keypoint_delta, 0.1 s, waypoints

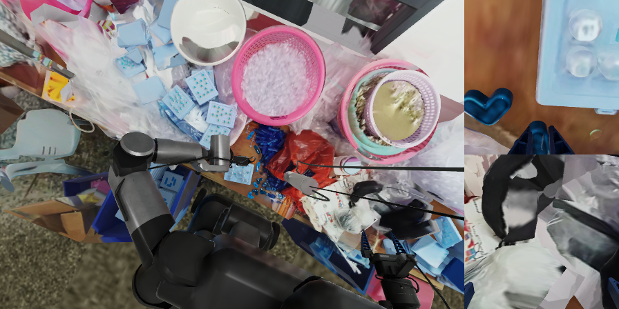R 562 840 -258, 8 60 80, 100 -2 -9, 101. L -51 976 41, 0 100 0, -10 0 -99, 11. Camera 993, 0 100 6, 100 0 0

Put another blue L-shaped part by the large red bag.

L507489492502500512500500490
